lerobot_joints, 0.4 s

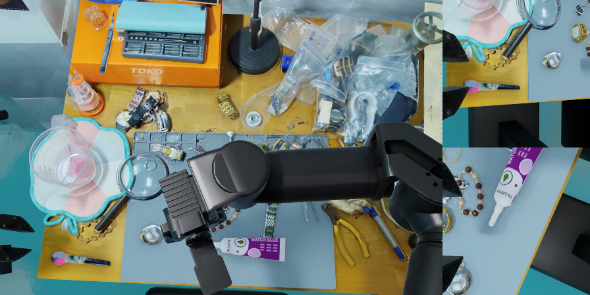R joints -85 -18 94 -113 12 -20 88, 259 50 92, 0 0 -100, -42 91 0, 69. L joints 76 56 75 -135 18 10 -82, 212 365 139, 0 -43 -90, -100 0 0, 30. Camera 162 -4 987, 28 2 -96, 6 -100 0
{"right_j1.pos": -85.4, "right_j2.pos": -18.2, "right_j3.pos": 93.7, "right_j4.pos": -113.1, "right_j5.pos": 11.9, "right_j6.pos": -19.8, "right_j7.pos": 88.2, "right_grip.pos": 67, "left_j1.pos": 76.0, "left_j2.pos": 56.0, "left_j3.pos": 75.4, "left_j4.pos": -135.1, "left_j5.pos": 18.1, "left_j6.pos": 10.0, "left_j7.pos": -82.4, "left_grip.pos": 29}

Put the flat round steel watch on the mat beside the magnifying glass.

{"done": true}
